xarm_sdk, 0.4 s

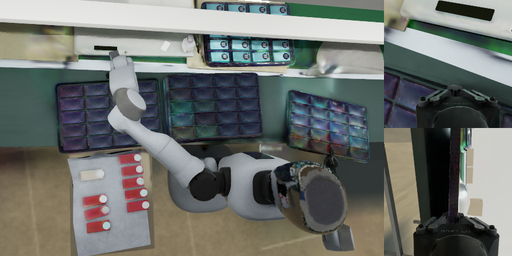R 109 -649 63, 96 -16 -23, 23 -4 97, 13. L 509 610 30, 12 30 -95, 34 -91 -25, 0. Camera 124 387 1376, 8 -16 -98, -1 -99 15
right.set_servo_cartesian([109.1, -649.4, 62.5, 103.3, -0.2, 80.8])
right.set_gripper_position(109)
left.set_servo_cartesian([508.6, 609.8, 29.6, -165.3, -12.1, 17.7])
left.set_gripper_position(0)

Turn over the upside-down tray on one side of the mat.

right.set_servo_cartesian([103.7, -648.5, 10.7, 105.0, -0.3, 80.8])
right.set_gripper_position(224)
left.set_servo_cartesian([508.2, 610.5, 30.0, -165.4, -12.3, 17.9])
